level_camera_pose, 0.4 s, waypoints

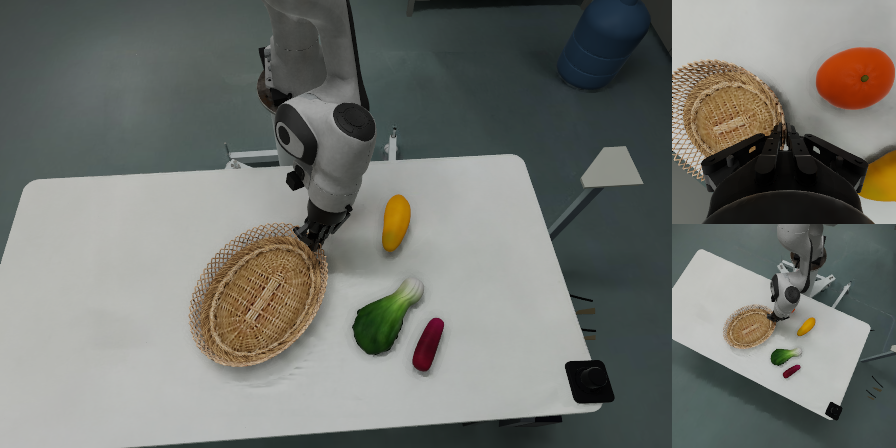R -36 833 405, -21 97 -16, 78 26 56, 6. Camera 887, 1 88 47, 100 -1 0
R491708351479597484578526556006

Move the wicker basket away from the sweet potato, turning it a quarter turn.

R491704352479597485578526556000
